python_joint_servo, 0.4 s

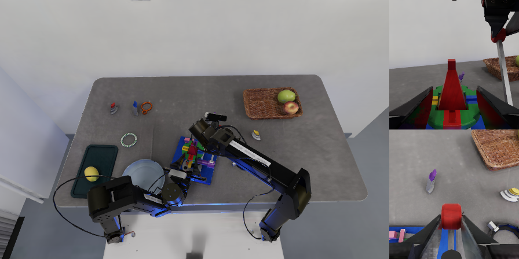R joints 46 91 84 -51 43 50, 352 -112 231, 73 -20 -65, -27 -96 -1, 20. L joints -69 101 28 78 -52 4, 261 1 176, 96 -29 2, -29 -96 2, 45. Camera -121 -34 986, 53 2 -85, -1 -100 -3
right.servo_j([0.807, 1.594, 1.462, -0.890, 0.758, 0.866])
right.gripper.move(0.020)
left.servo_j([-1.207, 1.764, 0.494, 1.366, -0.916, 0.074])
left.gripper.move(0.045)

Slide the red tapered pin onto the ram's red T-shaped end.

right.servo_j([0.780, 1.611, 1.439, -0.831, 0.737, 0.828])
right.gripper.move(0.000)
left.servo_j([-1.209, 1.759, 0.494, 1.353, -0.929, 0.077])
left.gripper.move(0.047)
